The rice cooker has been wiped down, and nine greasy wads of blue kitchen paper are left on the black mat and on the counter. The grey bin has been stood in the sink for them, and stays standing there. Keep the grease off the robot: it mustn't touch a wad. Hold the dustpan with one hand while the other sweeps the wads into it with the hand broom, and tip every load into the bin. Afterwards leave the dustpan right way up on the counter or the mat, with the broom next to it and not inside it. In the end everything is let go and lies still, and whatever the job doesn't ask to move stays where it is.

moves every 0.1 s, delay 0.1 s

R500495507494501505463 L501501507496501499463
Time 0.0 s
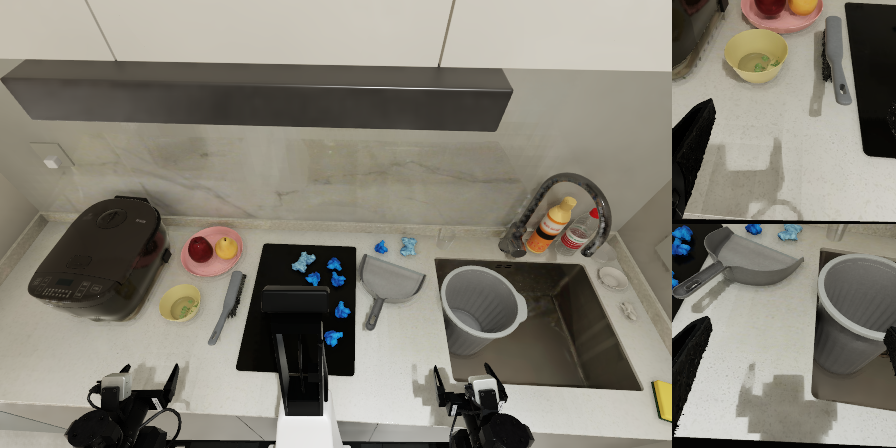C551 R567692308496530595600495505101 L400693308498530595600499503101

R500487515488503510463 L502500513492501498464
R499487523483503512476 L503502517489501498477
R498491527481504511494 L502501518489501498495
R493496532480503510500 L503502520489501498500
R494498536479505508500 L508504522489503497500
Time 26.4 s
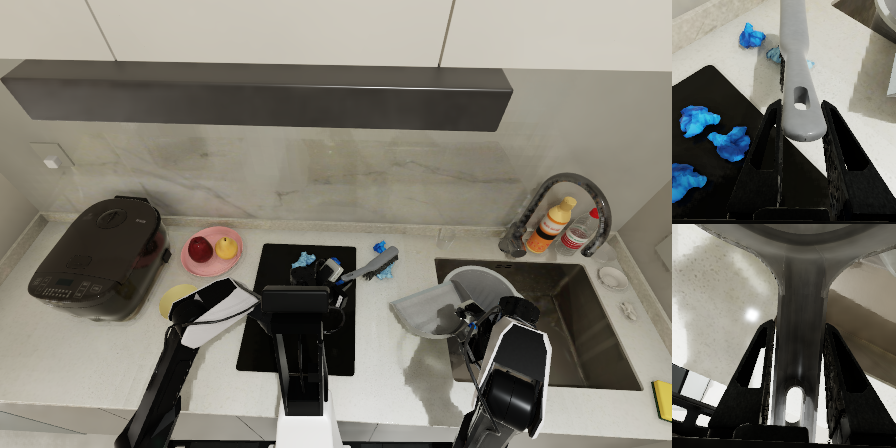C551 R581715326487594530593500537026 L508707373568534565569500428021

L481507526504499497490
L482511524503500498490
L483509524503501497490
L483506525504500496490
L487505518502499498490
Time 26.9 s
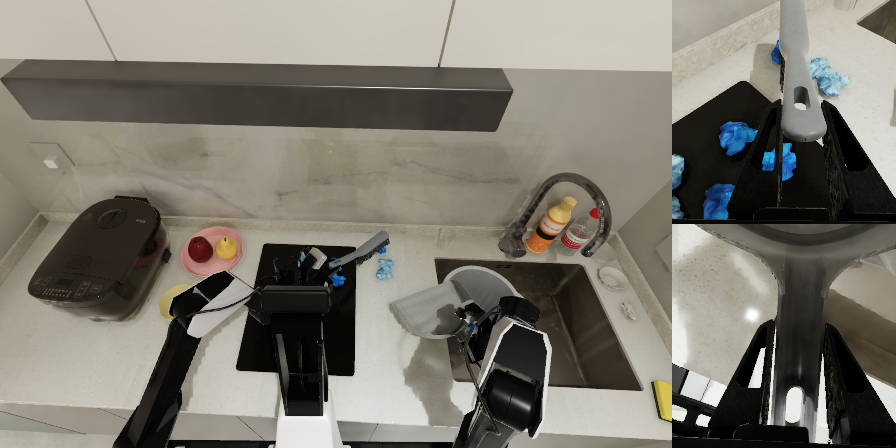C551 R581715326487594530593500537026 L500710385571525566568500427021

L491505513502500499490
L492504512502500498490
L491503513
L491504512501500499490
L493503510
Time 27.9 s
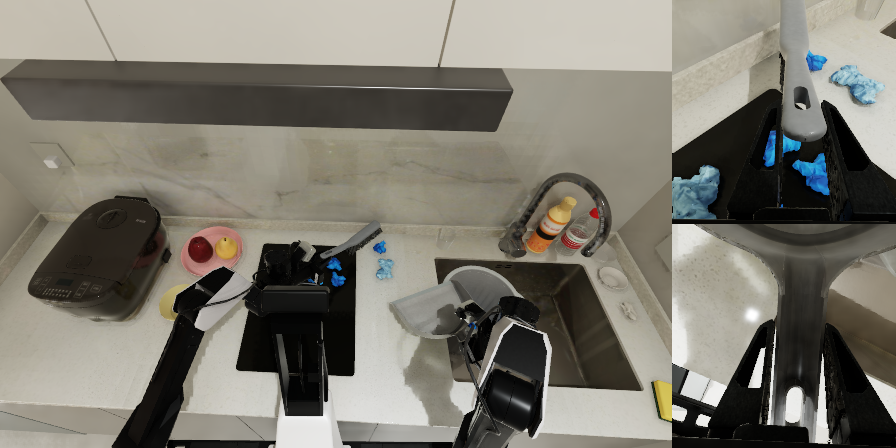C551 R581715326487594530593500537026 L494713395572519567568500427021

L497500503
L498499502
L498500502
L498500501
L498500501
L498500501
hold
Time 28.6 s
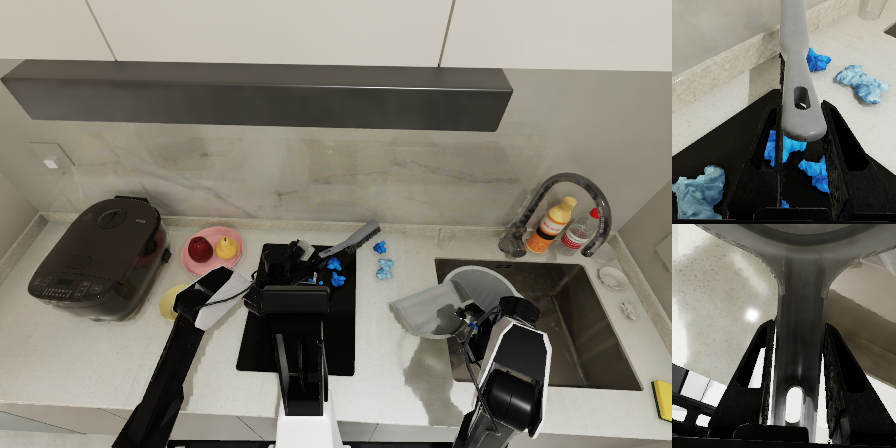C551 R581715326487594530593500537026 L494713395572519567568500427021

hold
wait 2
R486502505500504500490 L498503501
R472505511500507500490 L496507503500501500490
R461505514501503500490 L495511504
R470503510501500501490 L496509503500501500490
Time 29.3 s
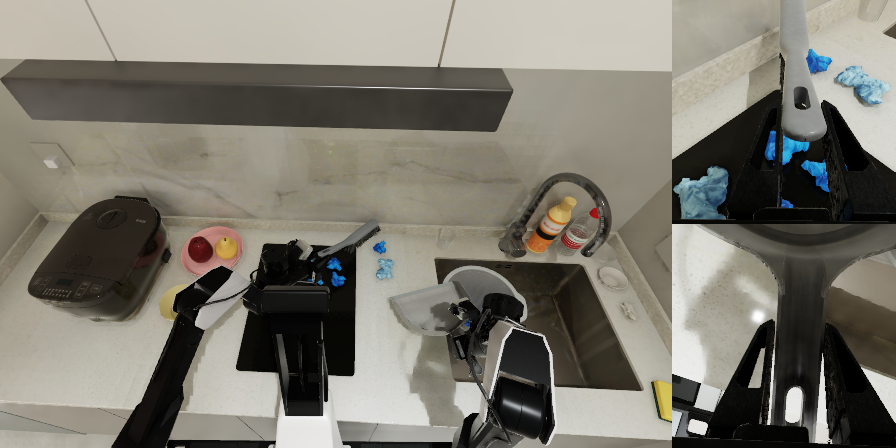C551 R576716328491595530596500527026 L493714396573518566567500426021

R470503510501501501490 L497507503
R468504512501505500490 L496506504500501500490
R460506514501503501490 L495508505500501500490
R470506509 L496507503
R474514509498500500490 L498510502
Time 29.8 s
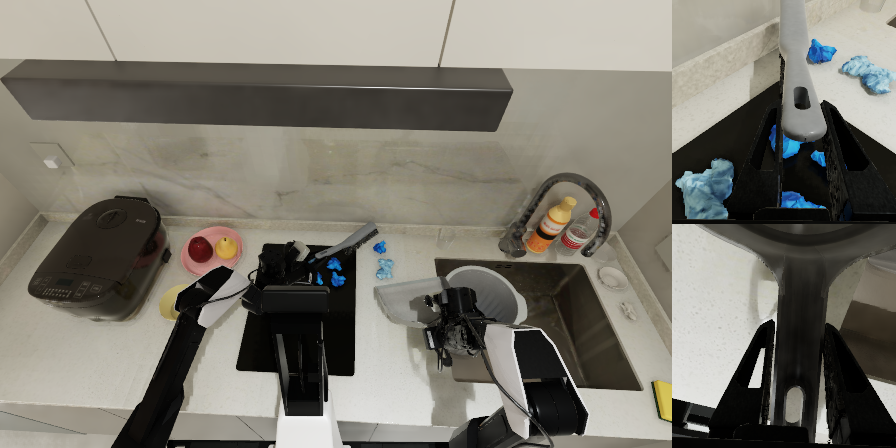C551 R562718333493594532598500520026 L491717398574519565566500425021

R476522512497504499490 L500513500
R480520510497502500490 L500511500
R489525505495499499490 L500514500
R497530504495500498490 L500515501
R500522503497500499490 L509511506500508500490
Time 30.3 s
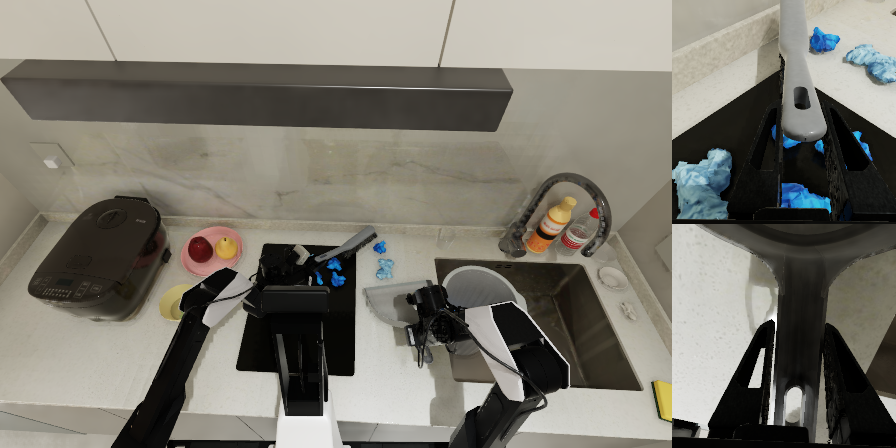C551 R554726337494595529599501516026 L490722398574518565566500425021

R501513499497500499490 L517506510500516501490
R501504499 L520500512501518500490
L520498512501517500490
L520501506500517500490
L520503502500517500490
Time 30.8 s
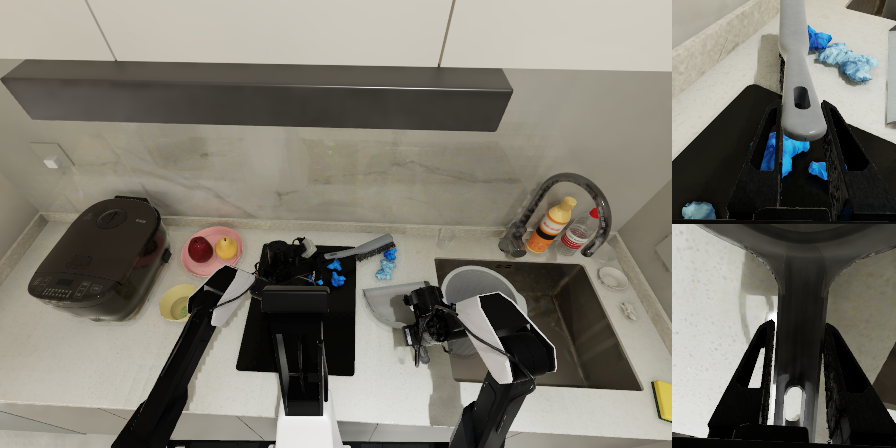C551 R554730338495596527599500516026 L499724400589518542542499409021

L518504495500516500490
L516503490501514500490
L513503482500511500490
L512500477500509500490
L511498470500507500490
